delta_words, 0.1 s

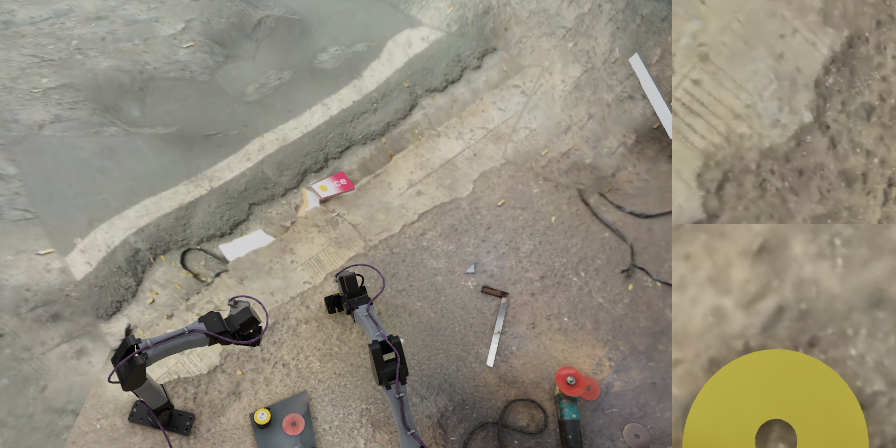R 29 1994 1129, -18 80 58, 95 -2 32, 93. L -298 1839 923, 6 86 50, 99 1 -14, 92. Camera 1995, 0 81 59, 100 0 0

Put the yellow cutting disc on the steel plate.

R right 1 down 6 near 3 tipaway 0 open 1 L right 0 tipaway 0 open 1
